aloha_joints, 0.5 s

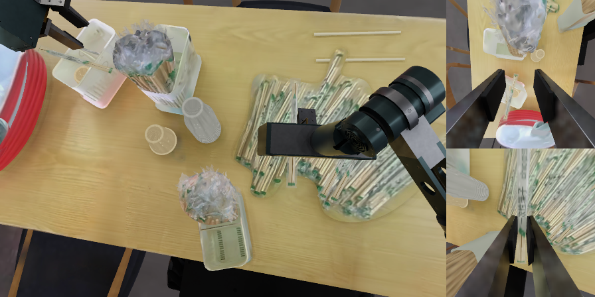R joints -57 90 50 -91 24 99 41, 445 -36 149, 18 23 -96, 12 -97 -21, 10. L joints -139 -73 119 -86 -55 113 49, 557 333 293, -3 -28 -96, -100 -4 4, 33. Camera 277 -33 788, 22 18 -96, 15 -98 -15
[-2.422, -1.277, 2.084, -1.504, -0.952, 1.970, 0.847, 0.41, -0.988, 1.579, 0.868, -1.592, 0.426, 1.730, 0.713, 0.12]

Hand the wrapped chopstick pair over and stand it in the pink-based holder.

[-2.565, -1.520, 1.959, -1.239, -1.067, 2.127, 0.294, 0.42, -0.933, 1.566, 0.782, -1.731, 0.479, 1.600, 0.479, 0.06]
